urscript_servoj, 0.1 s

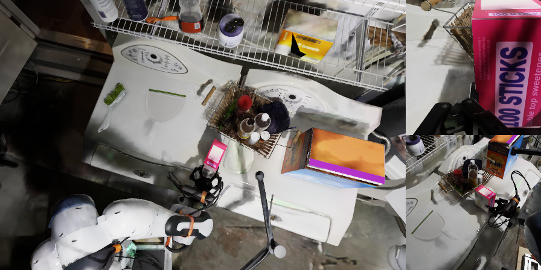R joints -15 22 -49 -147 136 106 27, 367 -447 87, 90 -36 -23, -38 -92 -2, 58. Camera 259 -409 1210, 22 0 -98, -1 -100 0
servoj([-0.2596, 0.3767, -0.8492, -2.5692, 2.3805, 1.8586, 0.4777])
rq_move(80)

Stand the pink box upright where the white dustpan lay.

servoj([-0.1881, 0.3709, -0.7907, -2.5815, 2.4951, 1.8967, 0.4150])
rq_move(199)
